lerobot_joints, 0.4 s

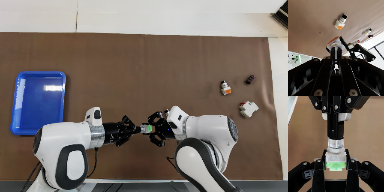R joints 46 -8 -14 -136 58 137 -103, 409 -19 178, -5 70 -71, 100 7 0, 38. L joints -23 -14 -13 -138 -66 135 -46, 405 18 214, 3 -74 -68, 84 -35 42, 9. Camera 454 2 875, 14 -2 -99, 0 -100 2
{"right_j1.pos": 46.1, "right_j2.pos": -7.9, "right_j3.pos": -14.2, "right_j4.pos": -136.0, "right_j5.pos": 58.5, "right_j6.pos": 136.5, "right_j7.pos": -103.4, "right_grip.pos": 43, "left_j1.pos": -23.5, "left_j2.pos": -13.8, "left_j3.pos": -12.7, "left_j4.pos": -137.6, "left_j5.pos": -65.6, "left_j6.pos": 135.4, "left_j7.pos": -45.5, "left_grip.pos": 10}

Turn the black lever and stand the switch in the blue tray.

{"right_j1.pos": 46.1, "right_j2.pos": -7.9, "right_j3.pos": -14.1, "right_j4.pos": -136.0, "right_j5.pos": 58.5, "right_j6.pos": 136.5, "right_j7.pos": -103.2, "right_grip.pos": 0, "left_j1.pos": -22.4, "left_j2.pos": -13.5, "left_j3.pos": -13.1, "left_j4.pos": -137.6, "left_j5.pos": -65.5, "left_j6.pos": 134.4, "left_j7.pos": -59.5, "left_grip.pos": 1}
